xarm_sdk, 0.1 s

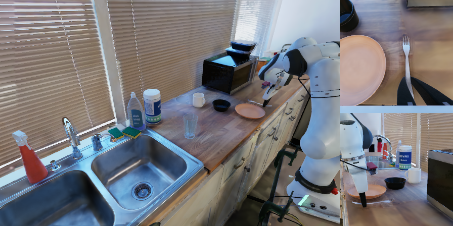R 302 -564 218, 17 -1 -98, -19 -98 -2, 14. Camera 200 789 878, 49 -70 -52, -82 -57 -1
arm.set_servo_cartesian([301.5, -564.1, 218.4, -178.7, -9.9, -11.3])
arm.set_gripper_position(133)

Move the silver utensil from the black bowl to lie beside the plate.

arm.set_servo_cartesian([302.7, -576.5, 213.6, -180.1, -11.0, -11.5])
arm.set_gripper_position(0)
